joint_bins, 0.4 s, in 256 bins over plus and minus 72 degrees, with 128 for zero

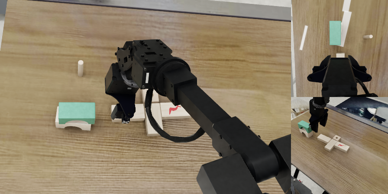R joints 18 11 25 11 52 -80, 284 116 70, -1 15 -99, 100 3 0, 45. Camera 0 185 710, 41 -16 -90, -4 -99 15

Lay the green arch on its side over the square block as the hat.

131 129 132 169 122 107 206
